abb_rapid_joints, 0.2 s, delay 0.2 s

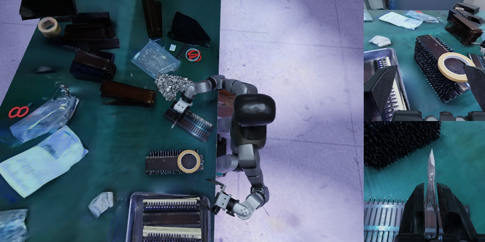R joints -44 -36 13 -25 17 73 51, 302 -40 133, 34 70 -63, 90 -43 1, 13. L joints 21 41 92 -40 -50 72 -69, 164 282 245, 89 -36 -27, -36 -93 7, 82. Camera 243 301 1208, 3 -30 -95, -100 -10 -1
T_ROB_R: MoveAbsJ [-43.5,-35.7,12.6,-25.3,17.1,72.7,50.9], vmax, fine, tool0;
T_ROB_R: g_MoveTo 13.4;
T_ROB_L: MoveAbsJ [21.1,40.9,91.9,-39.9,-50.1,71.6,-68.8], vmax, fine, tool0;
T_ROB_L: g_MoveTo 82.2;

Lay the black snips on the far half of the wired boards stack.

T_ROB_R: MoveAbsJ [-69.6,-15.0,23.8,-2.9,15.2,79.0,44.7], vmax, fine, tool0;
T_ROB_R: g_MoveTo 0.0;
T_ROB_L: MoveAbsJ [23.0,40.8,91.7,-39.1,-52.8,69.6,-66.4], vmax, fine, tool0;
